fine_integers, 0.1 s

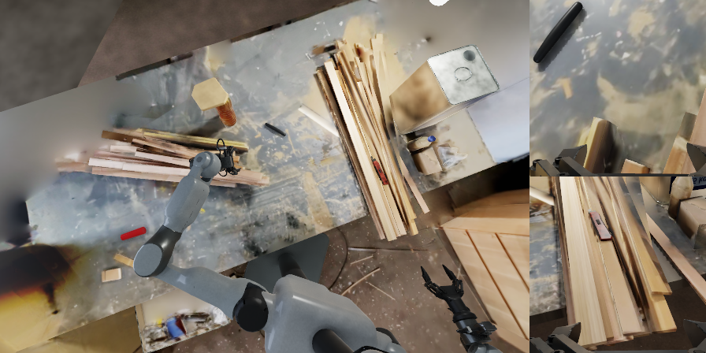R 296 -454 234, 74 30 -59, 38 -92 0, 89. L 494 473 152, 41 -20 -89, -85 -44 -29, 89. Camera 278 267 1185, 17 6 -98, 31 -95 0
29608,-45414,23394,-26105,-5196,-13186,8940,49365,47318,15232,-25204,16282,-7209,8940

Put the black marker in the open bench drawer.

29608,-45414,23394,-26105,-5196,-13186,8940,54444,46484,13622,-23363,18245,-4860,8940
